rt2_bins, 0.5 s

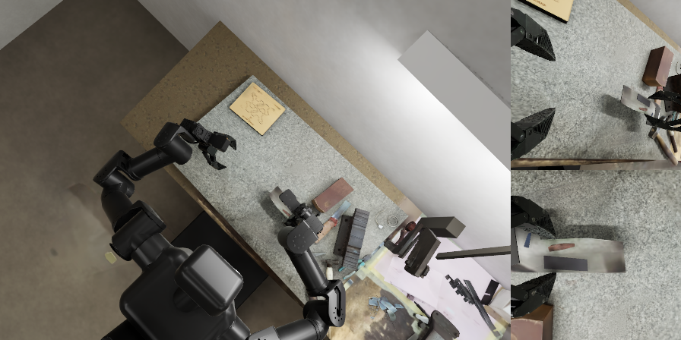R 402 -75 71, 0 18 -98, 100 -9 -2, 57. L 380 260 130, 17 -55 -82, -96 -29 0, 78. Camera 257 18 1407, 12 11 -99, 71 -71 1

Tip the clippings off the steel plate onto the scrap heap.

0 134 48 177 127 125 106 147 128 128 128 128 128 128 44
